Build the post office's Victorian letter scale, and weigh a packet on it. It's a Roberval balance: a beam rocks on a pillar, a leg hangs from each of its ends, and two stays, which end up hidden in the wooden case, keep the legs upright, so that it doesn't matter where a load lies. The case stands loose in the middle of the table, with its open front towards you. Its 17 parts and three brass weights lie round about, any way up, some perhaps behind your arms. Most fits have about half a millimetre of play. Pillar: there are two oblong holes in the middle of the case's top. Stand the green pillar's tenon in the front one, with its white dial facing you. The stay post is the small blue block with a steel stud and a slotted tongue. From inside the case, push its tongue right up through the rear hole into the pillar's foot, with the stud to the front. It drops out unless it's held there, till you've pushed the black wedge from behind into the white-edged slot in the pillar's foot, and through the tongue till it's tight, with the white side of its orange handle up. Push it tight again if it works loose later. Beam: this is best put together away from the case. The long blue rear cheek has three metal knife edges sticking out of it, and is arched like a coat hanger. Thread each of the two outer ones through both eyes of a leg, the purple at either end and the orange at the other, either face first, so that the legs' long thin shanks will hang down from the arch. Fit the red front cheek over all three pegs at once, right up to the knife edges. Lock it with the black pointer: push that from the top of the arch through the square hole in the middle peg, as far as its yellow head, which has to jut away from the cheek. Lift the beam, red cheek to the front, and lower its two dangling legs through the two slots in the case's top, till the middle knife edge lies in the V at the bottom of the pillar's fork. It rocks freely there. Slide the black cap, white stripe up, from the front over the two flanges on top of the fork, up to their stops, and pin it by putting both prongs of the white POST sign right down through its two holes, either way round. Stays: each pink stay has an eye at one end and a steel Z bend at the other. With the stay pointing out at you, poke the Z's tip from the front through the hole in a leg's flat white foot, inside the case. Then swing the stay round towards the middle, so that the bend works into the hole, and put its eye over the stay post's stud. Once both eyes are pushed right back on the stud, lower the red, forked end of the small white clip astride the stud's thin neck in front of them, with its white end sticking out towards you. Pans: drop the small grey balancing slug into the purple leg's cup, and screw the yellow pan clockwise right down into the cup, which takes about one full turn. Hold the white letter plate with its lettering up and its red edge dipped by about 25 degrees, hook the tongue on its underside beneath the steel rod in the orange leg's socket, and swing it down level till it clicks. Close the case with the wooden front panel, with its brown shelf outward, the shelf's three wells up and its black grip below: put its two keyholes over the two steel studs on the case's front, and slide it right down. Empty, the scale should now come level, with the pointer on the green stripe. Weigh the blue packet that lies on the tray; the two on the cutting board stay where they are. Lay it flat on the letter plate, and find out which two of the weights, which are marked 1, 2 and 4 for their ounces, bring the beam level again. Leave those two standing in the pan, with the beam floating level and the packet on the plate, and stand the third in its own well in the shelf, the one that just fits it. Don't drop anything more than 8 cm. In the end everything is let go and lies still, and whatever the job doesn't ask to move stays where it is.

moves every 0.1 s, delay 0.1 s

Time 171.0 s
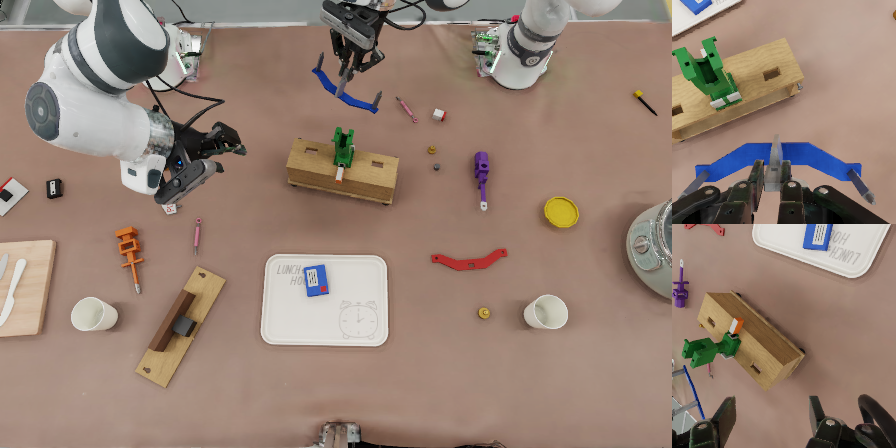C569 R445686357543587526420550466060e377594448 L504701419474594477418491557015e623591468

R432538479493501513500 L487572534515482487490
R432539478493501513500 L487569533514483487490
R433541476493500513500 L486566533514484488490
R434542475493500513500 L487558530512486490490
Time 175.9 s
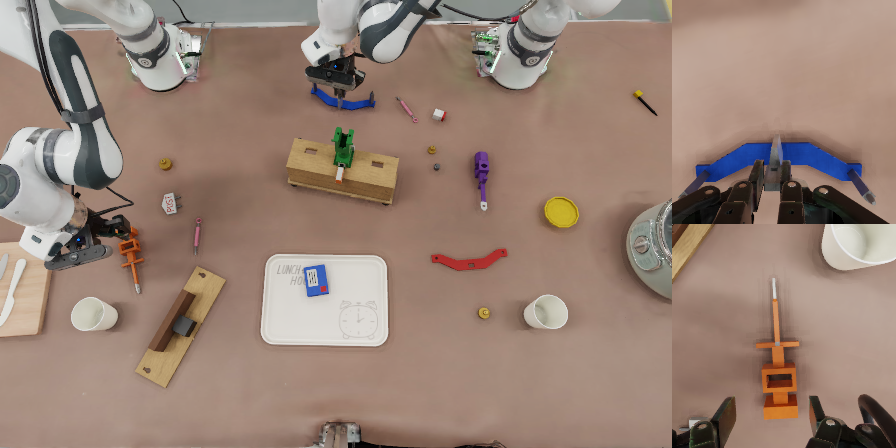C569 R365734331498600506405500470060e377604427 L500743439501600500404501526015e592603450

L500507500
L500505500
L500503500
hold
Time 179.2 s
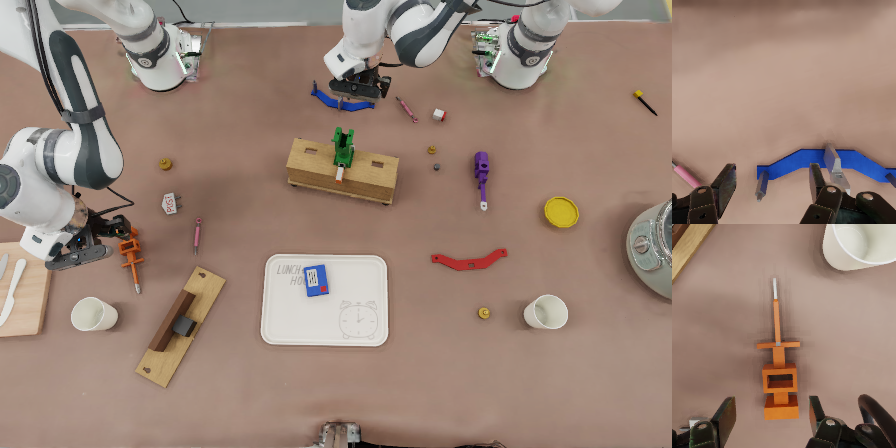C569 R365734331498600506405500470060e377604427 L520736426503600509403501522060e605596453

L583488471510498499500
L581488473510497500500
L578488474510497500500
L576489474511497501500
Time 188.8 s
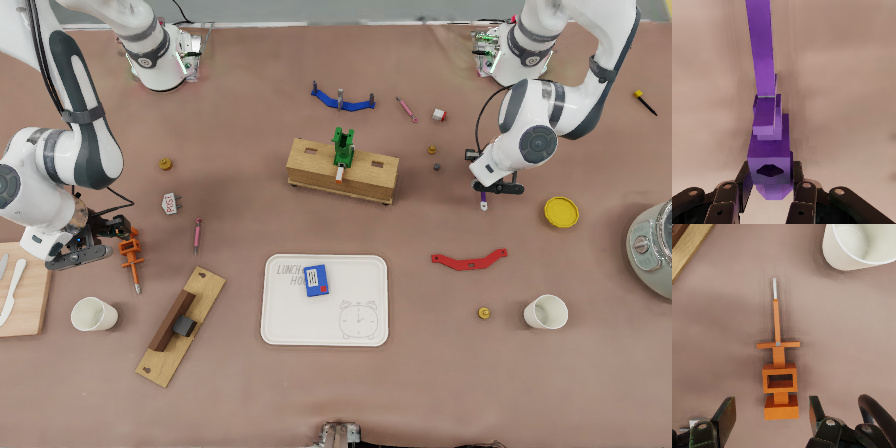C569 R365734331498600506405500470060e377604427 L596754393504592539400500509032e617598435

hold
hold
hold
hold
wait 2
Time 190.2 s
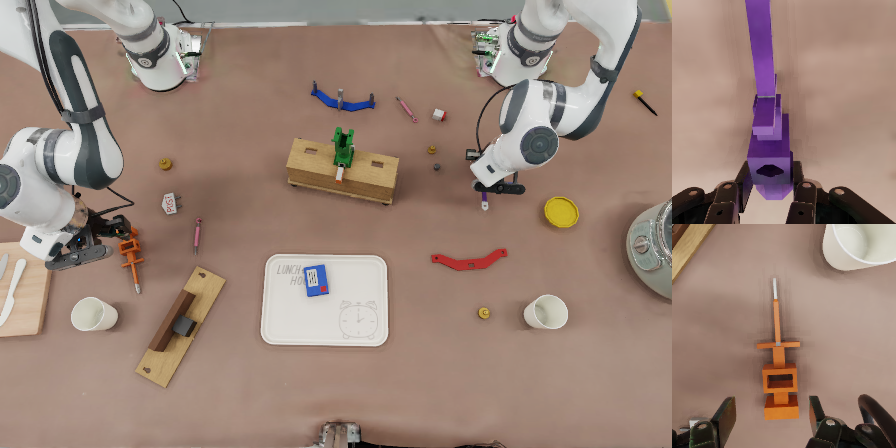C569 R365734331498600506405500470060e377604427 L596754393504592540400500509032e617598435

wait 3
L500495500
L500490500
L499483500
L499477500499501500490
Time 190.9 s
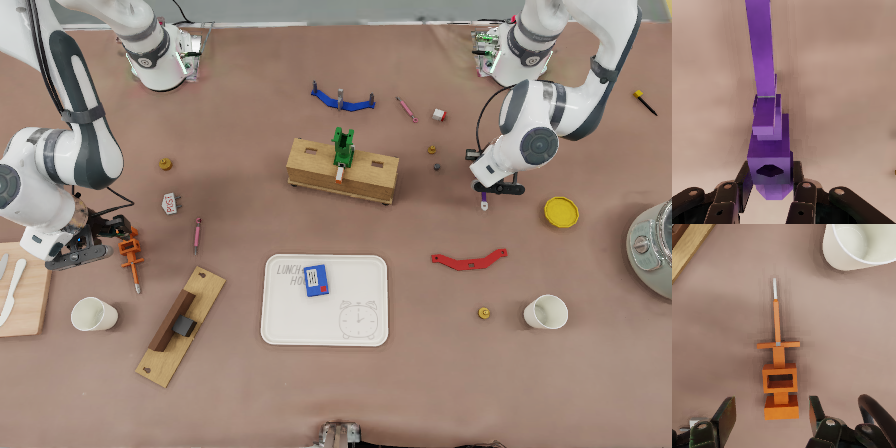C569 R365734331498600506405500470060e377604427 L596753393504591541400500509032e618598436

L493472504498506500490
L489468507497512500490
L481466511495519500490
L476466514495525500490
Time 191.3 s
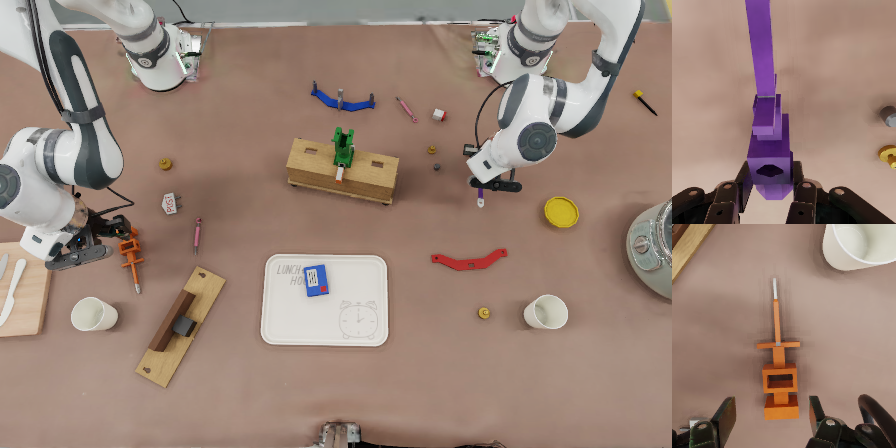C569 R365734331498600506405500470060e377604427 L593747393505591541401499515032e619597440

L471465517494529501490
L470465519494532501490
L470465519494533501490
L471465518494534501490
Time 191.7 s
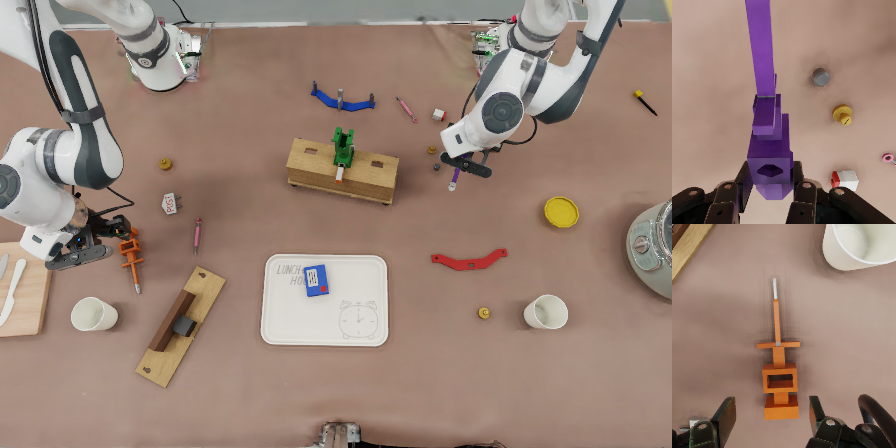C569 R365734331498600506405500470060e377604427 L582738398514593535410497543032e619594448

L471466517494534500490
L470467515494534500490
L469468513495534500490
L469470511495534500490
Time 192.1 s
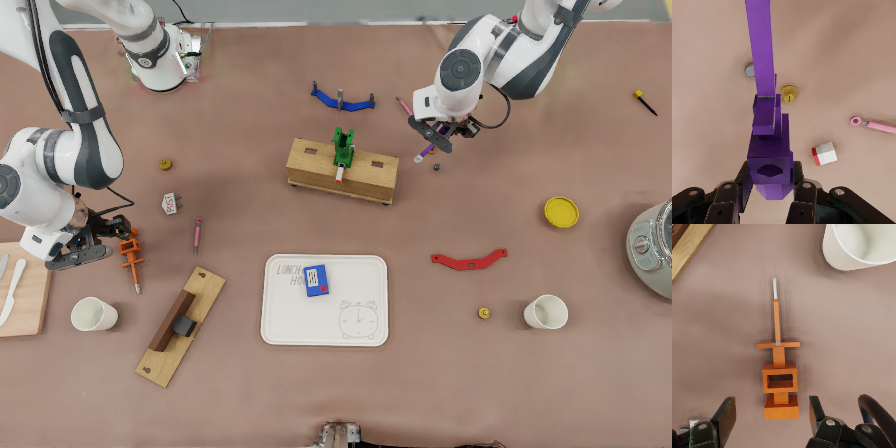C569 R365734331498600506405500470060e377604427 L570730405522594526429498571032e620592456

L469472510495534500490
L468474510495534500490
L467475510495535500490
L467477510495535499490
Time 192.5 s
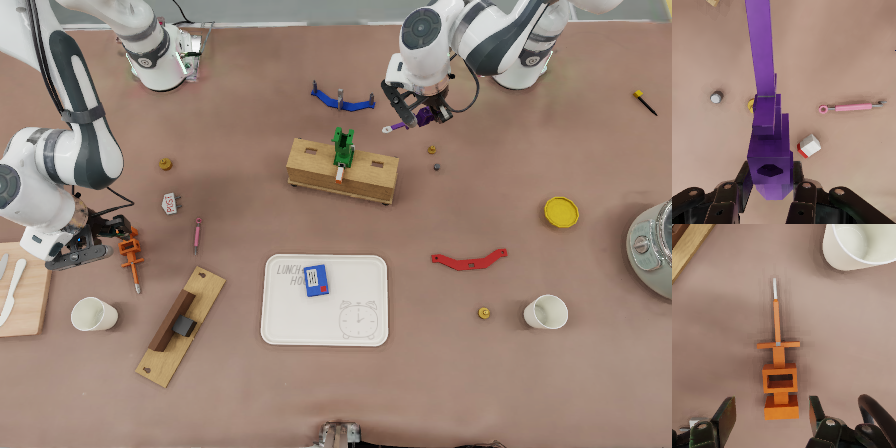C569 R365734331498600506405500470060e377604427 L559723410528595515458498591032e620592460

L466478510495534499490
L466480509495534499490
L465483508495534499490
L464486508495534499490
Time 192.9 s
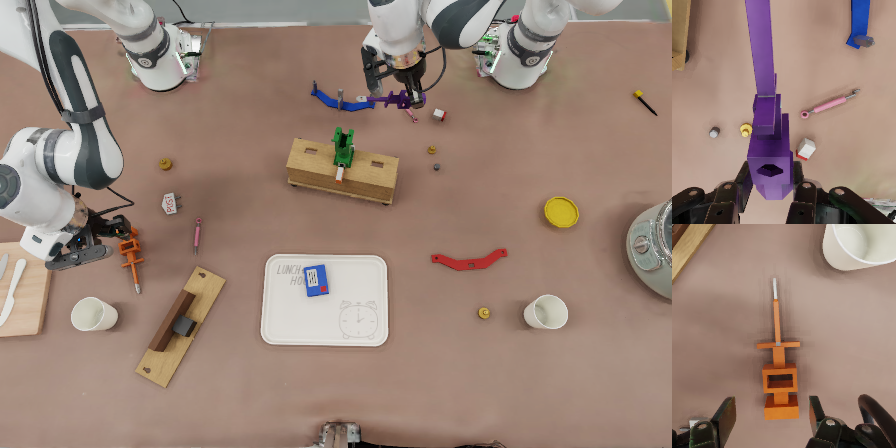C569 R365734331498600506405500470060e377604427 L546717416530595501496501600032e618592462

L462490508495534498490
L461494508496534498490
L458498509496534498490
L457501508496534498490
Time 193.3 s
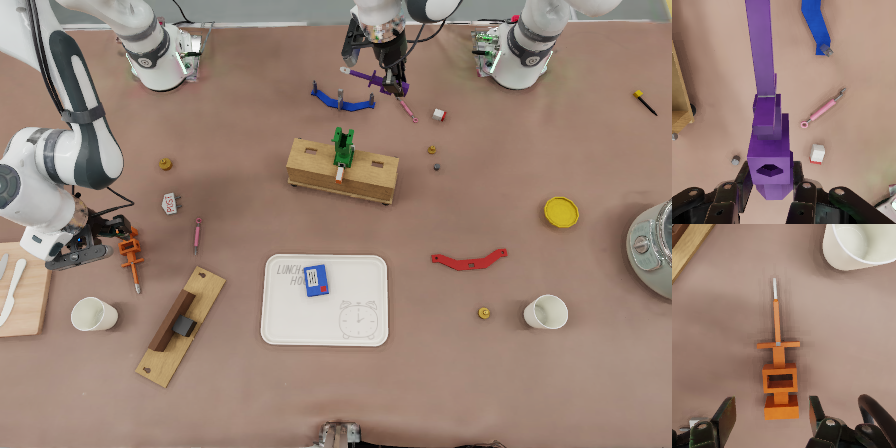C569 R365734331498600506405500470060e377604427 L536713422529595488531503595032e616592463

L454504508496534498490
L452506508496534498490
L451509509496534499490
L451510510496534499490
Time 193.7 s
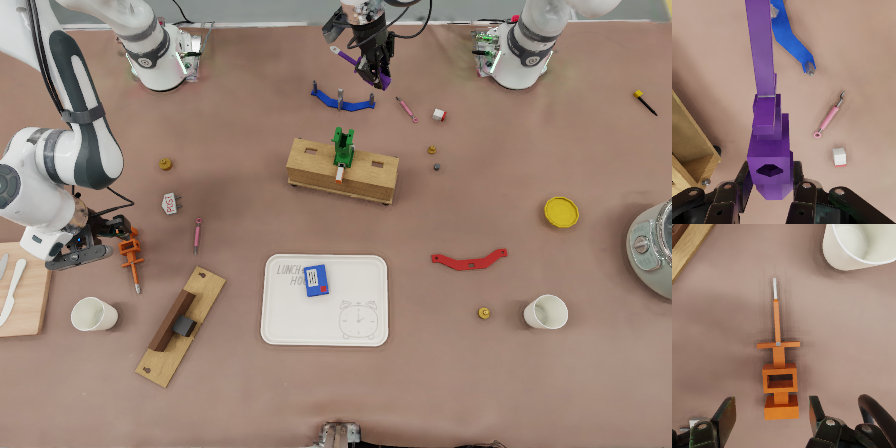C569 R365734331498600506405500470060e377604427 L524714426525594476561504579032e611593463

L450513511496534499490
L450513511495535499490
L449515512495535499490
L449517513495534498490
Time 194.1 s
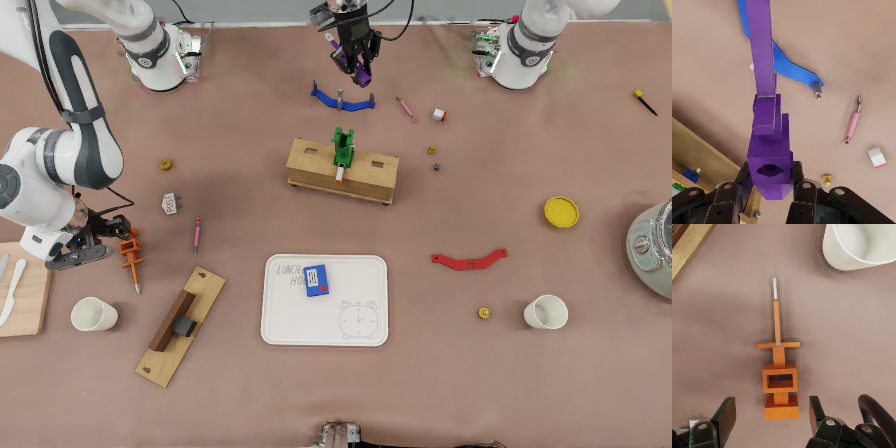C569 R365734331498600506405500470060e377604427 L513717430518592466582505557032e605595461

L449518514496534498490
L448520515496534498490
L448521516496534499490
L448522516495534499490
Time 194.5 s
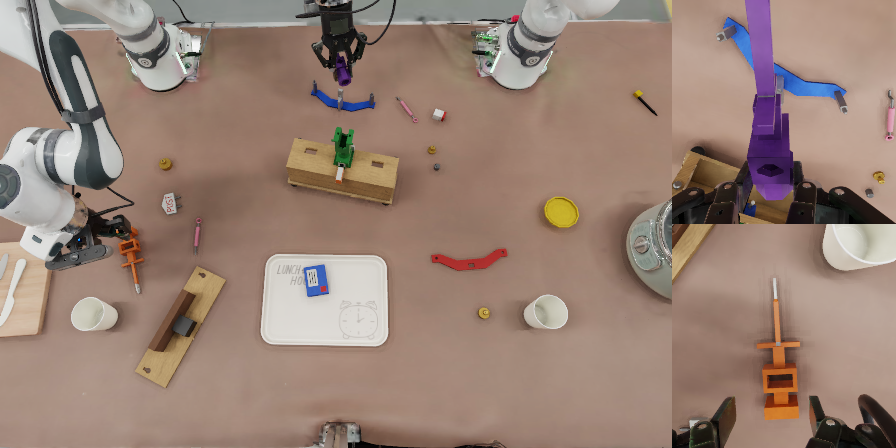C569 R365734331498600506405500470060e377604427 L501722435508590458597503526032e597598460

L451521516495532499490
L453520516495530499490
L457519515496527499490
L461518514497524500490
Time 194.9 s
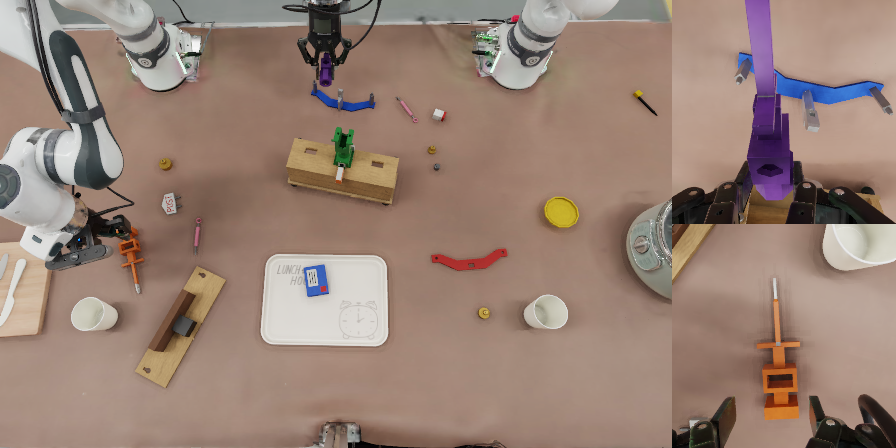C569 R365734331498600506405500470060e377604427 L490728440497588453600501494032e590602458

L468519511498518500490
L474521508498514501490
L481520505499509501490
L485519504500506502490
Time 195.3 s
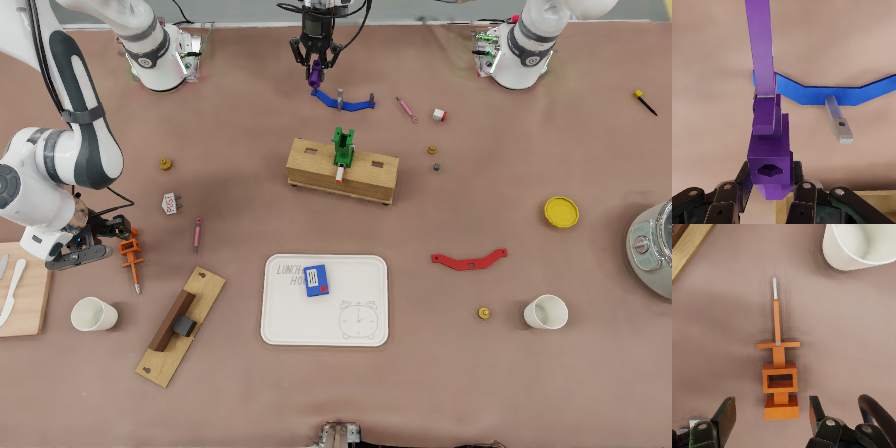C569 R365734331498600506405500470060e377604427 L483733442491587451598498478032e584606457

L488513503500504502490
L489507502500503503490
L489502502500503503490
L489500503500503504490
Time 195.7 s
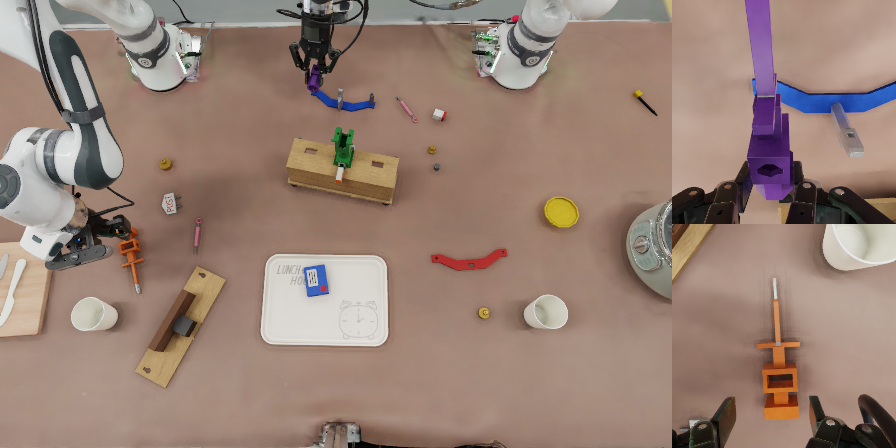C569 R365734331498600506405500470060e377604427 L482737442491587452597497476032e582608456

L490500503500503504490
L491500503500502503490
L492500503500502503490
L492500503500502503490
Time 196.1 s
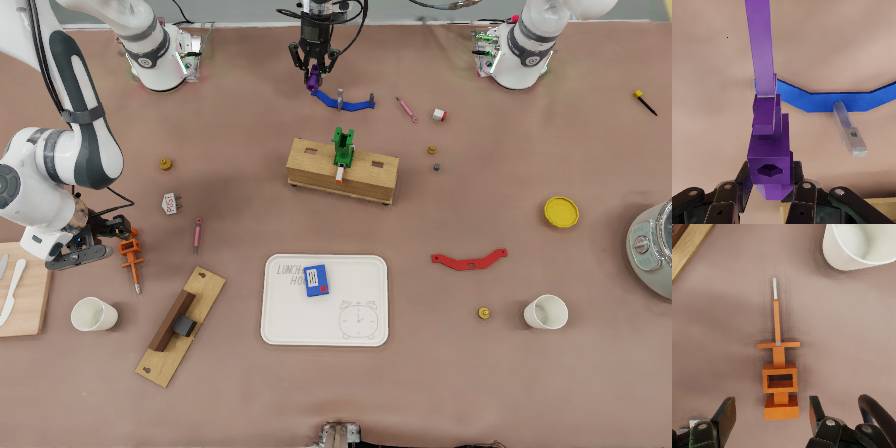C569 R365734331498600506405500470060e377604427 L482737442490587452597498476032e582608456

L492500503500502503490
L492500503500502503490
L492500503500502503490
L493501502500502503490
L495501501
L498502501
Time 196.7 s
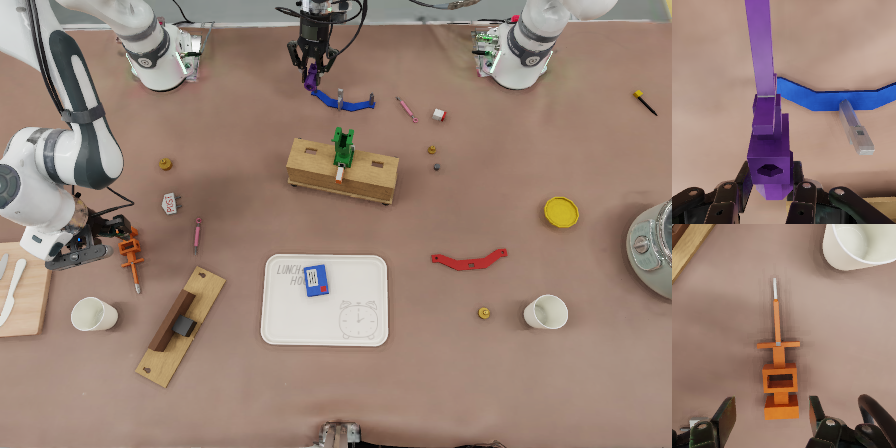C569 R365734331498600506405500470060e377604427 L480736443487587452596499473032e582608456

L499502501
L499502501
L499502501
L499502501
L499502500
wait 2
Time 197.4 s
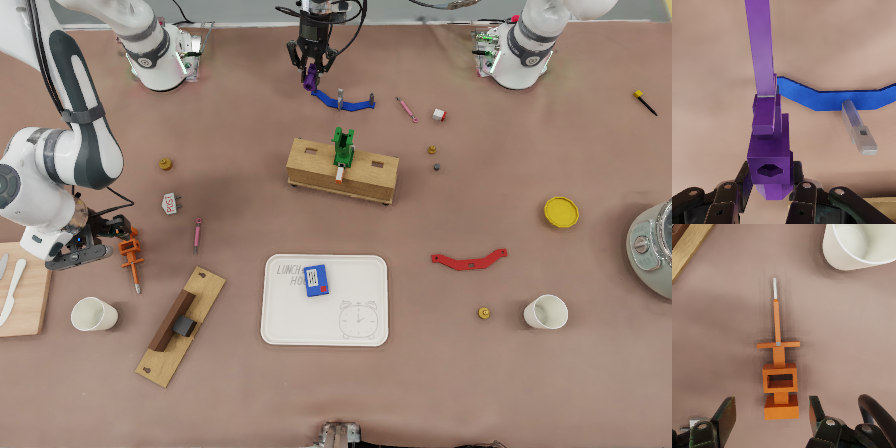C569 R365734331498600506405500470060e377604427 L480737443487587452596500473032e582608456

hold
hold
hold
hold
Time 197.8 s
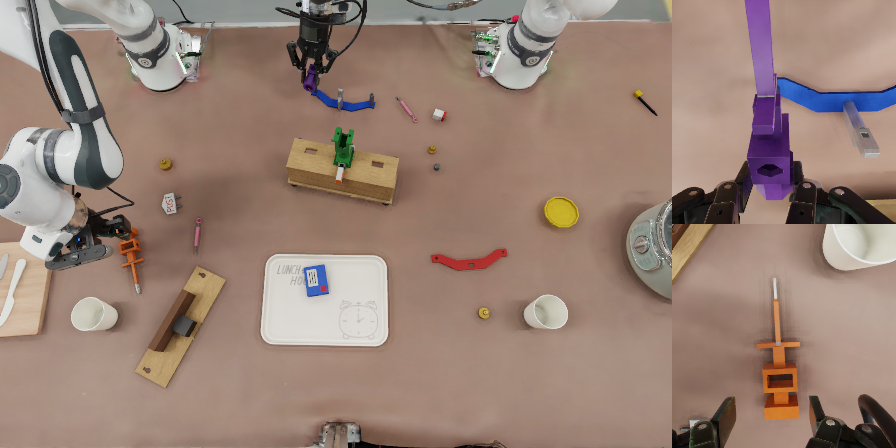C569 R365734331498600506405500470060e377604427 L480737443486587452596500473032e581608456

hold
L500502500
L500505500
L500507500
L500510500500499499490
L500510500
L499510500
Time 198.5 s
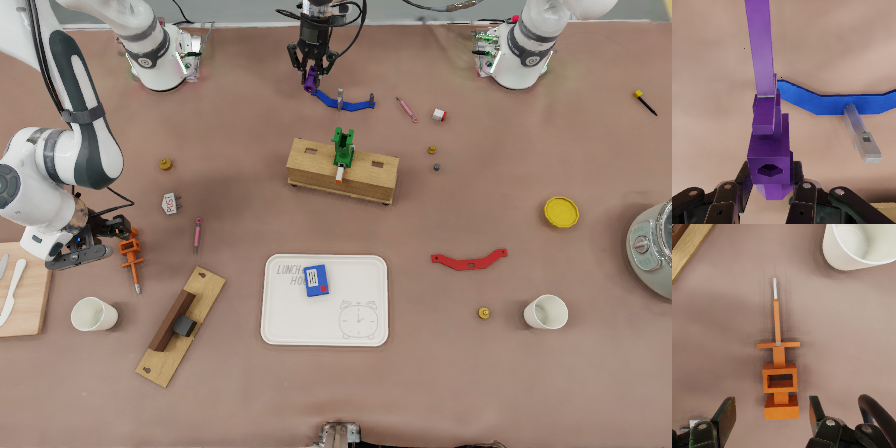C569 R365734331498600506405500470060e377604427 L480739443487587452596500474032e581609455

L499506500
L499503500
hold
hold
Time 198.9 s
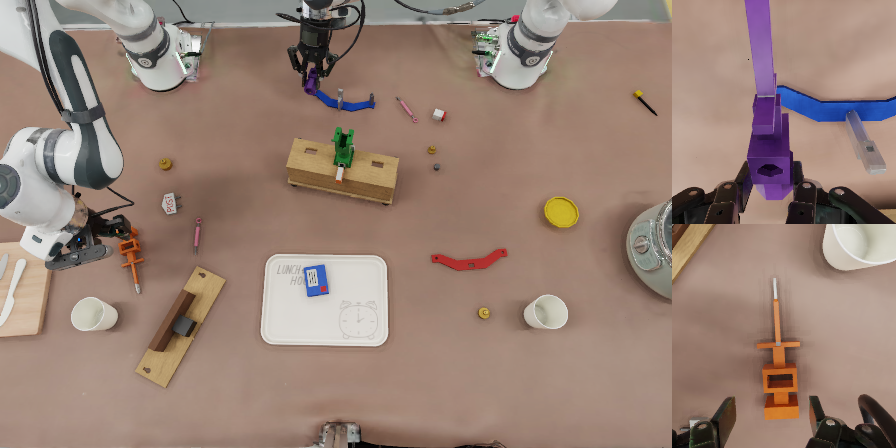C569 R365734331498600506405500470060e377604427 L480741443487587452597500474032e579610455

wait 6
L501501499
hold
hold
hold
hold
L500501500
L500502500
L500503500
L500504500
L500504499
L500505500
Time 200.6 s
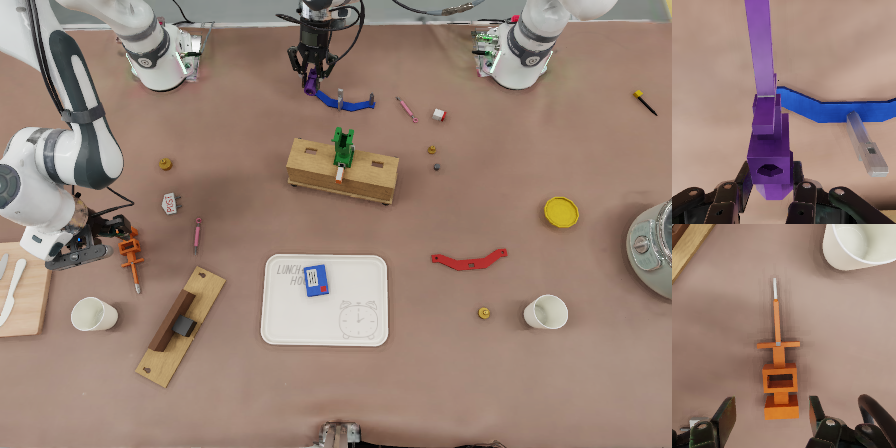C569 R365734331498600506405500470060e377604427 L480742443487587452597500474032e579611455

L499503500
L499502500
hold
hold
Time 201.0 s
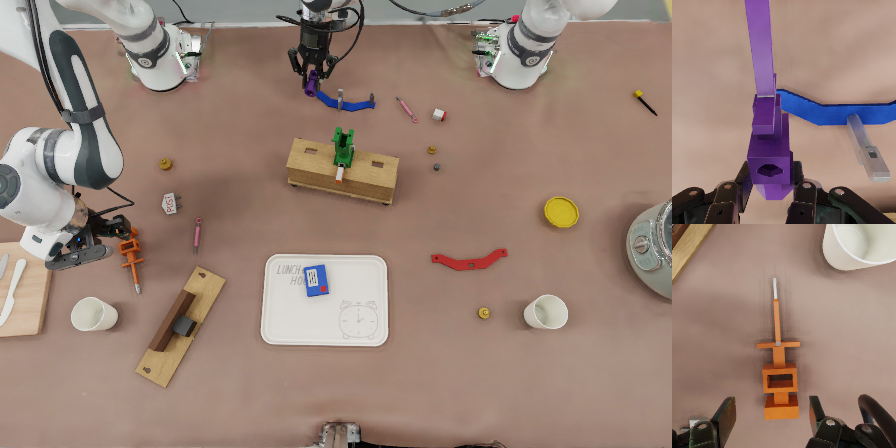C569 R365734331498600506405500470060e377604427 L480743443488587452597499474032e578611455

hold
L499504500
L499508500
L499512500
L499514501
L499515501
L499515501
